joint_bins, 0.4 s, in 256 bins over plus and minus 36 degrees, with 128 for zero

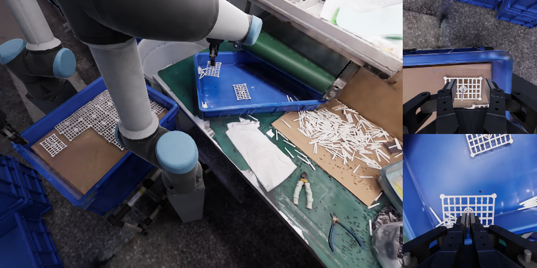R joints -223 -84 116 -122 -90 69, 469 -246 132, -1 0 -100, -92 -39 1, 4. L joints -264 -105 140 -128 -93 32, -229 146 106, -5 4 -100, 8 100 3, 42. Camera -168 -582 729, 43 26 -87, 54 -84 1

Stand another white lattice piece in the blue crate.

128 123 122 138 128 128 1 127 122 122 140 128 127 126
